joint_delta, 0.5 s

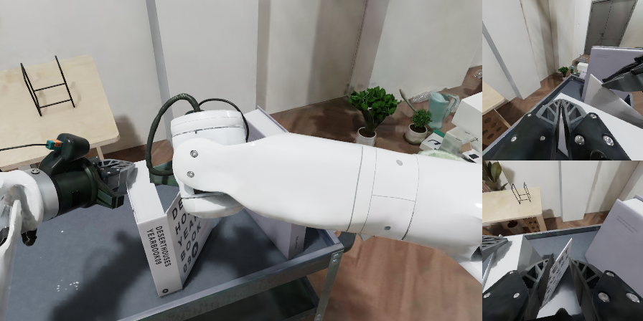R joints 7 -77 -6 -68 139 18 -67, 655 -17 226, 70 -5 -71, -11 -99 -3, 24. L joints 23 -67 -53 -44 -25 25 -53, 699 92 223, 54 -75 -39, -81 -58 0, 0. Camera 187 66 676, 70 -24 -67, -33 -94 0

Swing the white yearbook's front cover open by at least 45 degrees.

R499487510479532407386501 L497499503503502509499500
